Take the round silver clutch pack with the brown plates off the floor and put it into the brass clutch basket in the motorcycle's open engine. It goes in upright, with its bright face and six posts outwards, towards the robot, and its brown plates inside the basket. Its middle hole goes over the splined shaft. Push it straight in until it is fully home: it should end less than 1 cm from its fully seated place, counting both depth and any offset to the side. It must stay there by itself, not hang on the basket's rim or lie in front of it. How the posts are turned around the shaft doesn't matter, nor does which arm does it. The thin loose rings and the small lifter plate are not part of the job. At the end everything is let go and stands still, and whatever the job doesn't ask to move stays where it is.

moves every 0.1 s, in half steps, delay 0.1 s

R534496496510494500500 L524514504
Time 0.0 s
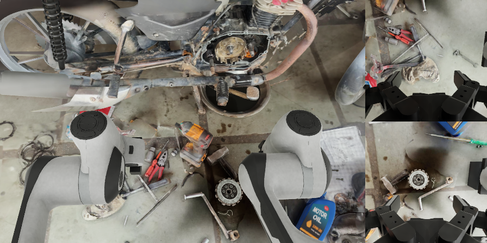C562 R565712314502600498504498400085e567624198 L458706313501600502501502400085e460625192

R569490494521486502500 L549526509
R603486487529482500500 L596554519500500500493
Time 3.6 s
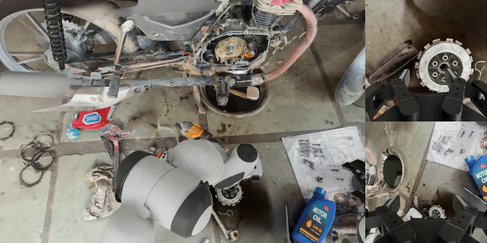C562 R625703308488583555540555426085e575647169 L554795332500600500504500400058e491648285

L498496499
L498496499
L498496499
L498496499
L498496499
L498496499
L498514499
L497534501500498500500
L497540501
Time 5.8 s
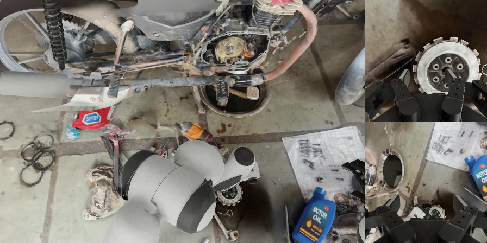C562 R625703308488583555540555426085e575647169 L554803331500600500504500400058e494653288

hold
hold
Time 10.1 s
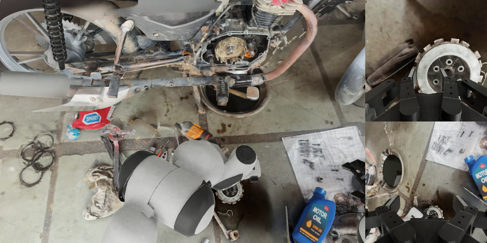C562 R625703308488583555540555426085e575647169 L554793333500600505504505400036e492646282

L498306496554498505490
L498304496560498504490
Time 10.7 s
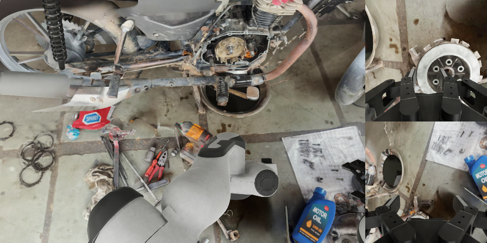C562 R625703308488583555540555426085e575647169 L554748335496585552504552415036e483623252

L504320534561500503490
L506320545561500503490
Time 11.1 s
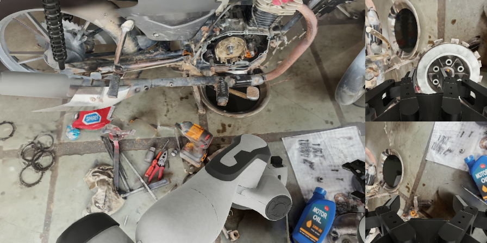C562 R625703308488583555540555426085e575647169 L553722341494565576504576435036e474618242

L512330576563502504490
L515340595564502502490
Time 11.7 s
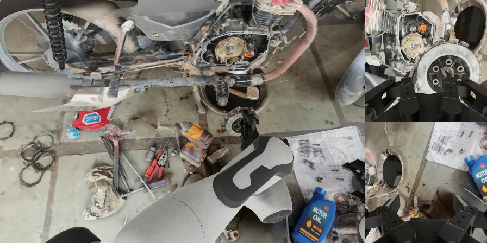C562 R625703308488583555540555426085e575647169 L549688363493521598502598479036e471618241

L525466695557500505490
L529506710538500504490
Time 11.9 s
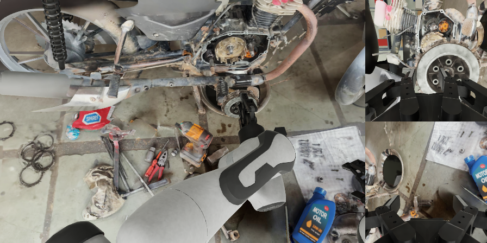C562 R625703308488583555540555426085e575647169 L548685372493510599502600490036e475619245

L532534720521500505490
L535546705511500505490
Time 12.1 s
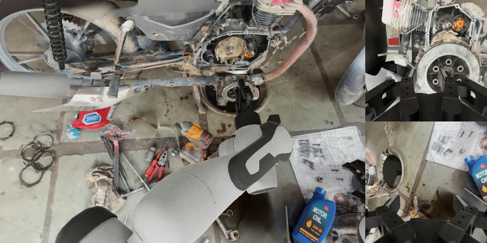C562 R625703308488583555540555426085e575647169 L547686385492503600502600497036e480623252

L538546690507502504490
L539542657505504503490
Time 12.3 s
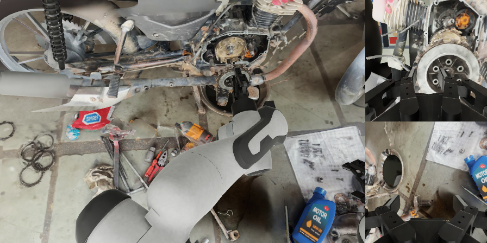C562 R625703308488583555540555426085e575647169 L546690398490503600501600497036e485627260

L539538628505506503490
L539528596505506503490
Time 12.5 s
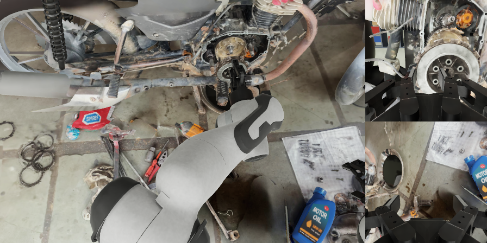C562 R625703308488583555540555426085e575647169 L546693407490503599501600497036e488632266

L537520573505506503490
L535510552505506503490
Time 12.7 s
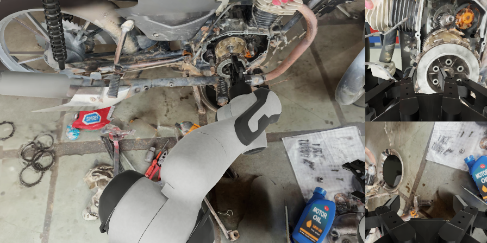C562 R625703308488583555540555426085e575647169 L547695412490503599501600497036e490635270

L534504540505506503490
L530502530505506503490
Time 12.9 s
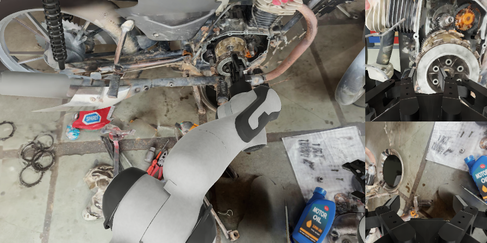C562 R625703308488583555540555426085e575647169 L547695413490502600501600498036e491635271

L528504526505506503490
L526504525505506503490
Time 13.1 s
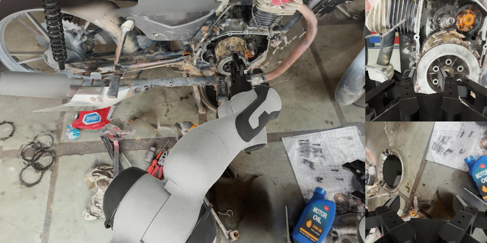C562 R625703308488583555540555426085e575647169 L548695413490502600502600498036e491636271

L526506525505506503490
L524506526503504502490
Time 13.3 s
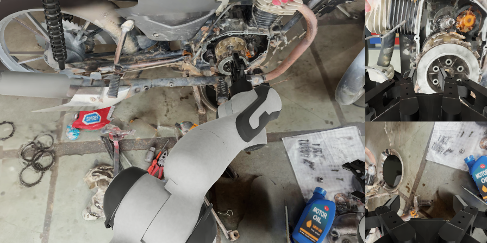C562 R625703308488583555540555426085e575647169 L548695413492502600501600498036e491636272

L520502521
L514496515
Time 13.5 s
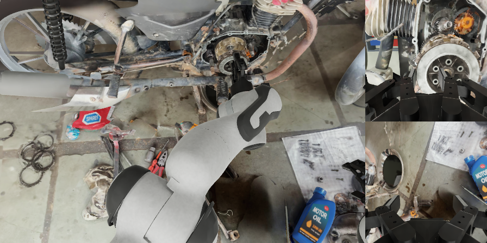C562 R625703308488583555540555426085e575647169 L550697415492502600500600498036e492638273

L510490507
L503488499
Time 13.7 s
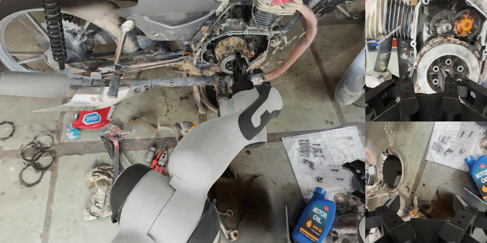C562 R625703308488583555540555426085e575647169 L551696417493501600500600499036e493639274

L499490494
L497494493
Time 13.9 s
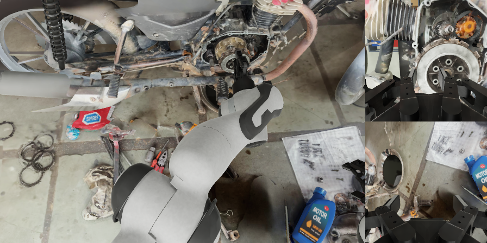C562 R625703308488583555540555426085e575647169 L551696417493500600500600500036e493639274

L494498494
L494500494
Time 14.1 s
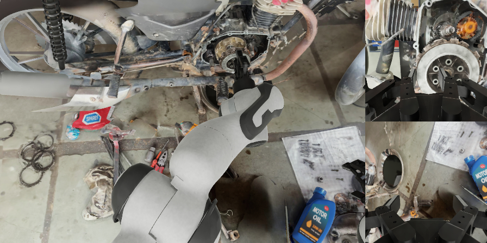C562 R625703308488583555540555426085e575647169 L551696417493500600500600500036e493639274

L494500494
L494500494
L494500494
L494500494
L494500494
L494500494
L494498494
L496498495
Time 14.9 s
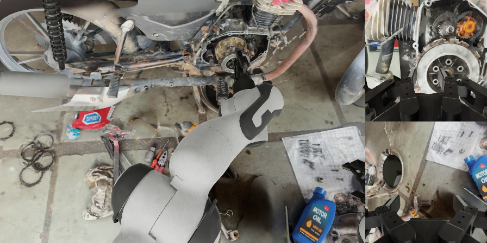C562 R625703308488583555540555426085e575647169 L551696416493500600500600500036e493639274

L498498496
hold
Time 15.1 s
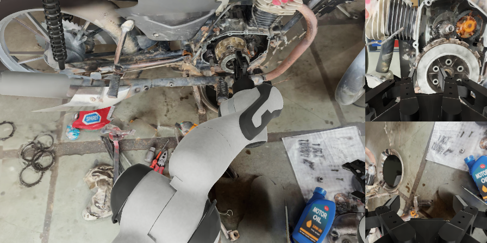C562 R625703308488583555540555426085e575647169 L551696416493500600500600500036e493638273

hold
hold
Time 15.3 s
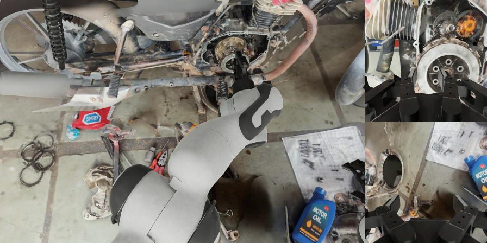C562 R625703308488583555540555426085e575647169 L551695416493501600500600499036e493638273

hold
L498510511
L495518521
L494518527
L495520533
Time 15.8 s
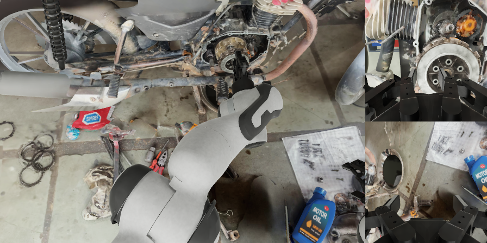C562 R625703308488583555540555426085e575647169 L550696416493501600500600499036e493638273

L498518532
L504516534
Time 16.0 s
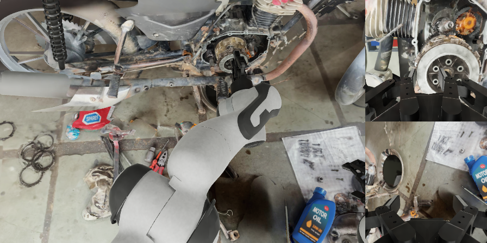C562 R625703308488583555540555426085e575647169 L549697417492501600500600499036e493638274

L509512530
L511510529
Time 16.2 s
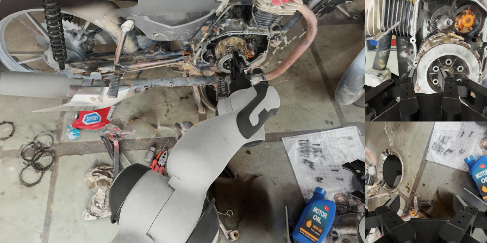C562 R625703308488583555540555426085e575647169 L548697417492502600500600498036e492638274

L513508528
L513508528
L513508528
L513510528
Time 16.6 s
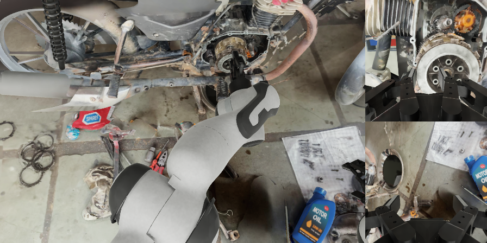C562 R625703308488583555540555426085e575647169 L548697417492502600500600498036e493639274

L511508527
L508504520
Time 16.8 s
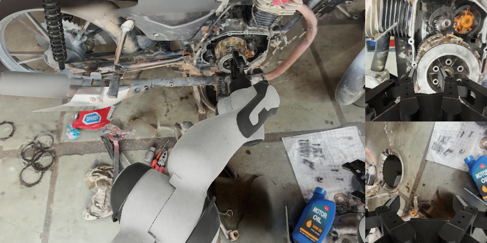C562 R625703308488583555540555426085e575647169 L549699419492501600499600499036e493640276

L507498512
L505492503
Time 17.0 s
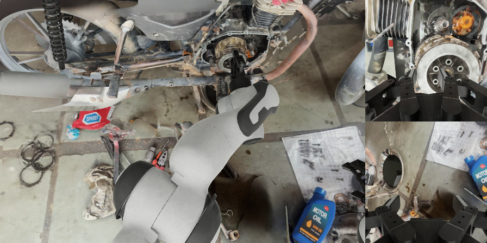C562 R625703308488583555540555426085e575647169 L550699421493501600500600499036e494642277

L503490499
L501492496
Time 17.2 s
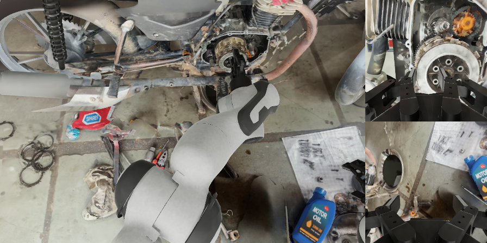C562 R625703308488583555540555426085e575647169 L550699421493500600500600500036e494642277

L499496494
L497498493
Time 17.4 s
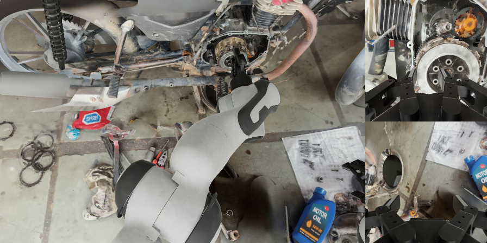C562 R625703308488583555540555426085e575647169 L550698421493500600500600500036e494642277

L497500493
L497500493
L497500493
L497500493
L496500492
L494500494
L494500494
L494498494
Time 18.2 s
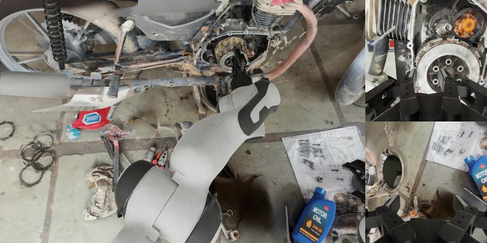C562 R625703308488583555540555426085e575647169 L550699421493500600500600500036e494642277

L496496495
L499498502
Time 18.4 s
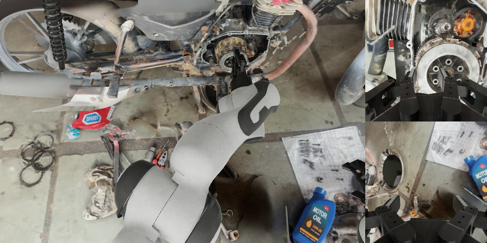C562 R625703308488583555540555426085e575647169 L550699421493501600500600499036e494642277

L502500508
L504502512
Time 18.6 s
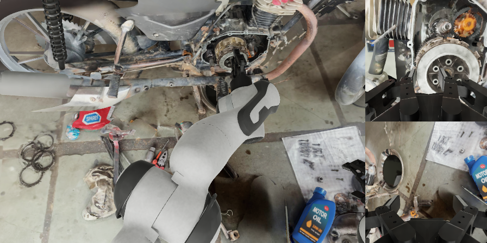C562 R625703308488583555540555426085e575647169 L550698421493501600500600499036e494642277

L507504514
L509504516
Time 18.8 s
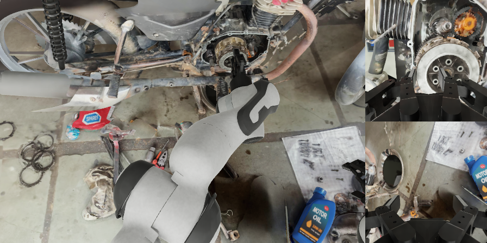C562 R625703308488583555540555426085e575647169 L550698421493501600500600499036e494642277

L509504516
L509504518
L511504519
L510504521
L511504522
L512504525
L514504526
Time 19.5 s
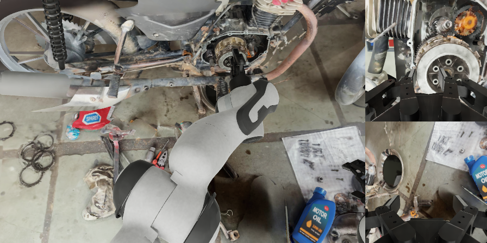C562 R625703308488583555540555426085e575647169 L549698421493501600501600499036e493642277

L514504529
L513506531
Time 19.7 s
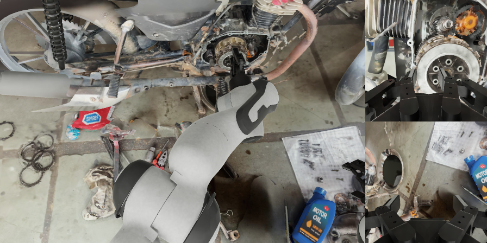C562 R625703308488583555540555426085e575647169 L549698422493501600501600499036e493642277

L514508533
L513510535
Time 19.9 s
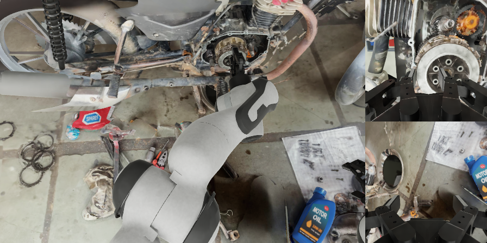C562 R625703308488583555540555426085e575647169 L549697422493501600501600499036e493642277

L513512535
L513514535
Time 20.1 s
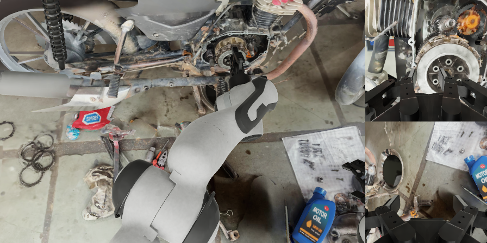C562 R625703308488583555540555426085e575647169 L549697422493501600501600499036e493642277

L511514537
L511514537
L511514537
L511514537
L511514537
L510514536
L509512533
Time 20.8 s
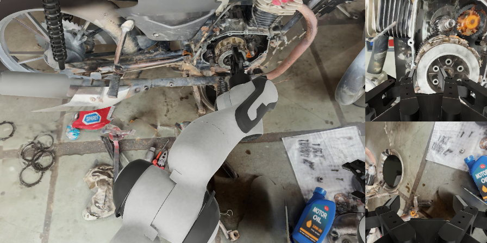C562 R625703308488583555540555426085e575647169 L549699423493502600501600499036e494643278

L509506526
L505502518
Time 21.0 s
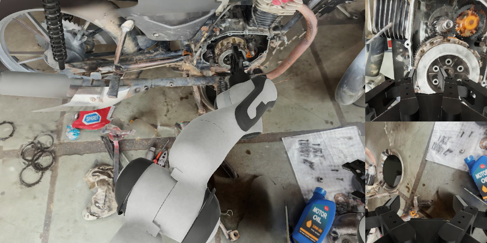C562 R625703308488583555540555426085e575647169 L550699425494501600500600499036e494644279

L500500500
hold
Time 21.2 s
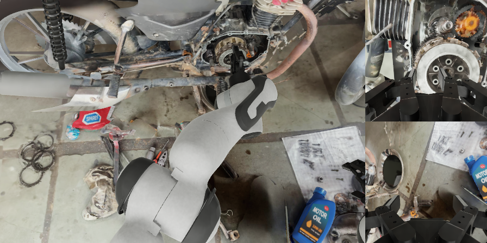C562 R625703308488583555540555426085e575647169 L550699425494501600500600499036e494644280

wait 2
L500498500
hold
L502496501
L501496503
L502496504
L501498506
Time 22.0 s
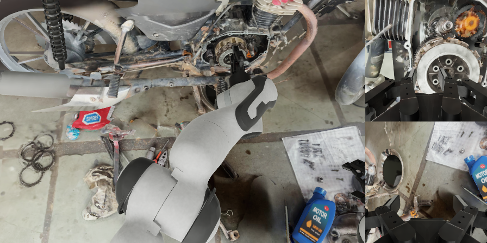C562 R625703308488583555540555426085e575647169 L550699425494501600500600499036e494644280

L502498508
L502498508
L500498510
L499498512
L499498512
L499498512
L499500512
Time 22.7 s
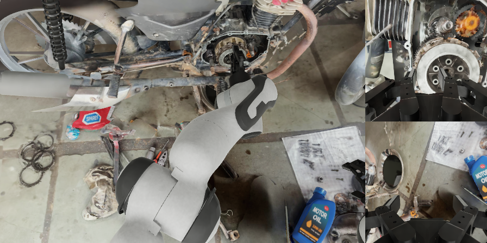C562 R625703308488583555540555426085e575647169 L550699426493501600500600499036e494645280

L500498507
L499498504
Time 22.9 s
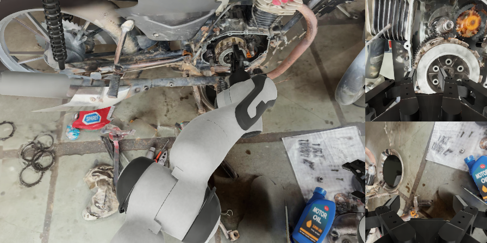C562 R625703308488583555540555426085e575647169 L550699426493500600500600500036e494645280

hold
hold
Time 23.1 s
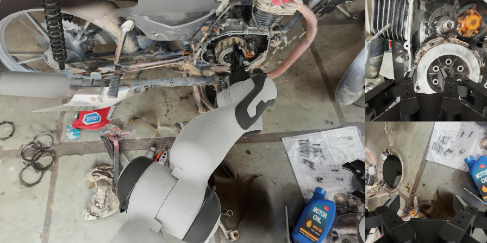C562 R625703308488583555540555426085e575647169 L550699427493500600500600500036e494646281

hold
L499502497
L499504497
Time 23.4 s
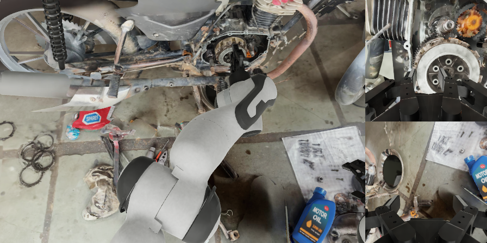C562 R625703308488583555540555426085e575647169 L550699427493500600500600500036e494646281

L499504497500500500536
L499504497500500500536
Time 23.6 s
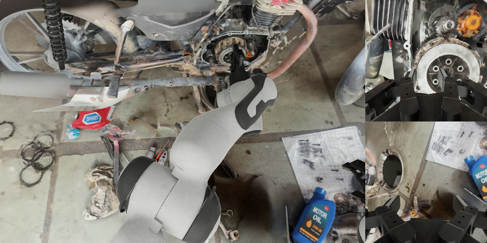C562 R625703308488583555540555426085e575647169 L550699427493500600500600500036e494646281

L499504497500500500536
L501506498500500500529
